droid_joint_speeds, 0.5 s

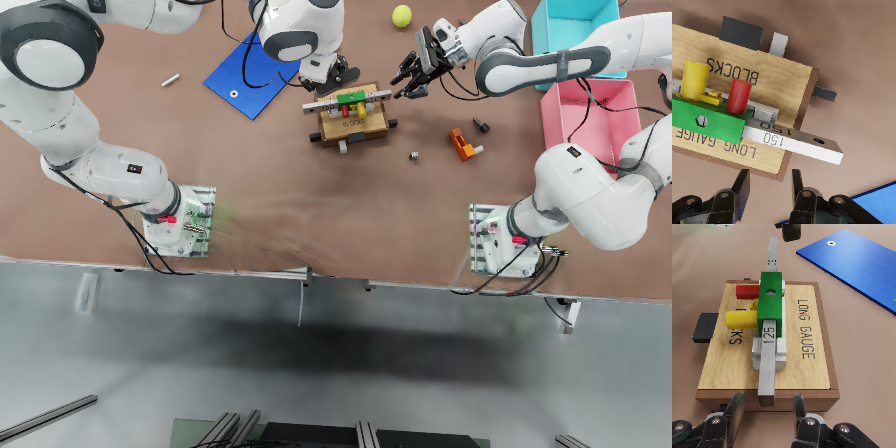R joints 126 -67 -104 -140 -52 154 -46, 386 -142 135, -14 67 -73, 97 23 3, 41. L joints -6 12 -49 -123 21 132 80, 347 77 180, 11 2 -99, -52 85 -4, 35. Camera -246 9 1035, 22 1 -98, 6 -100 0

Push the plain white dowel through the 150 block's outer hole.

[0.00, 0.00, 0.00, 0.00, 0.03, 0.01, -0.03, 0.53, 0.16, -0.25, 0.06, -0.30, -0.30, 0.18, 0.03, 0.58]
